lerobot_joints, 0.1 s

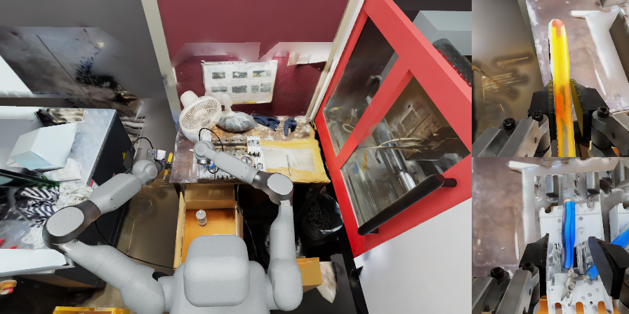R joints 35 85 -61 63 156 -23 72, 672 102 162, 44 7 -89, -4 -99 -10, 37. L joints -69 -38 114 -97 -130 26 -21, 638 297 159, 61 -8 -79, -14 -99 0, 14. Camera -83 -27 1283, 56 -3 -83, -2 -100 3
{"right_j1.pos": 34.6, "right_j2.pos": 85.3, "right_j3.pos": -61.4, "right_j4.pos": 63.0, "right_j5.pos": 156.0, "right_j6.pos": -23.3, "right_j7.pos": 71.7, "right_grip.pos": 37, "left_j1.pos": -69.4, "left_j2.pos": -37.8, "left_j3.pos": 113.6, "left_j4.pos": -97.5, "left_j5.pos": -130.2, "left_j6.pos": 26.0, "left_j7.pos": -21.3, "left_grip.pos": 14}

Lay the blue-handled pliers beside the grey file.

{"right_j1.pos": 32.9, "right_j2.pos": 85.1, "right_j3.pos": -62.3, "right_j4.pos": 63.0, "right_j5.pos": 154.4, "right_j6.pos": -23.1, "right_j7.pos": 69.7, "right_grip.pos": 38, "left_j1.pos": -69.4, "left_j2.pos": -37.8, "left_j3.pos": 113.6, "left_j4.pos": -97.5, "left_j5.pos": -130.2, "left_j6.pos": 26.0, "left_j7.pos": -21.3, "left_grip.pos": 0}
